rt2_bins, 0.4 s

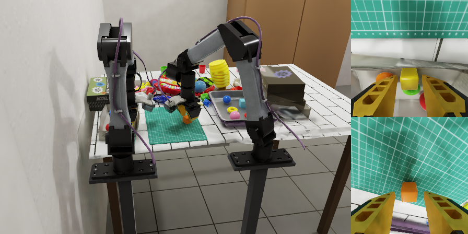R 283 -23 34, 1 0 -100, 90 44 1, 50. L 295 211 26, -1 1 -100, -100 -4 1, 43. Camera -756 165 603, 87 -12 -48, -13 -99 0

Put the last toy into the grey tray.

0 128 128 128 128 128 128 117 128 128 129 128 127 128 137
